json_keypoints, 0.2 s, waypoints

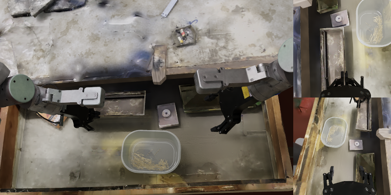R 393 -30 139, -11 59 -80, 98 18 0, 70. L 413 285 64, 11 -43 -90, -99 -2 -11, 2. Camera 145 1 845, 37 17 -91, 6 -99 -16
{"right": {"points": [406.3, -101.1, 234.5, 349.3, -37.8, 138.8, 437.7, -22.0, 138.7]}, "left": {"points": [400.1, 335.8, 171.8, 401.8, 284.4, 62.8, 423.9, 284.9, 65.2]}}

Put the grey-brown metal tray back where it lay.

{"right": {"points": [406.3, -101.0, 234.6, 349.2, -37.8, 138.8, 437.8, -22.1, 138.6]}, "left": {"points": [399.4, 336.5, 170.1, 402.1, 285.5, 61.1, 422.0, 286.0, 63.2]}}
